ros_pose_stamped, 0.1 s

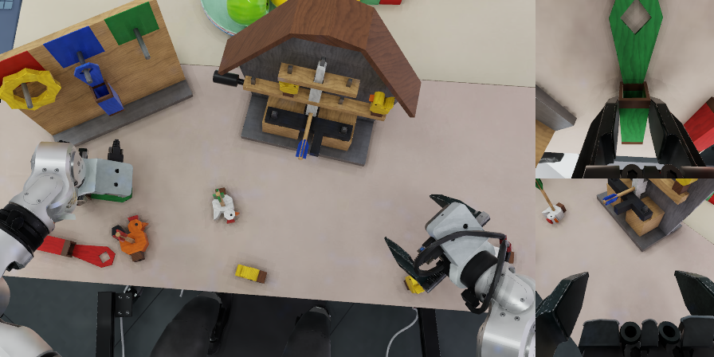R 261 -237 142, 59 54 -60, 72 -69 8, 82. L 294 265 19, -1 17 -99, -100 -8 -1, 25. Camera 141 -49 820, 24 2 -97, 7 -100 0
right_pose: {position: {x: 0.2615, y: -0.2366, z: 0.1424}, orientation: {x: -0.816, y: -0.365, z: -0.426, w: 0.140}}
right_gripper: {position: 0.0817}
left_pose: {position: {x: 0.2944, y: 0.2647, z: 0.0187}, orientation: {x: -0.732, y: 0.676, z: 0.061, w: 0.061}}
left_gripper: {position: 0.0247}

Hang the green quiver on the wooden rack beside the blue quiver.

right_gripper: {position: 0.0818}
left_pose: {position: {x: 0.2933, y: 0.2648, z: 0.0402}, orientation: {x: -0.730, y: 0.678, z: 0.064, w: 0.058}}
left_gripper: {position: 0.0000}
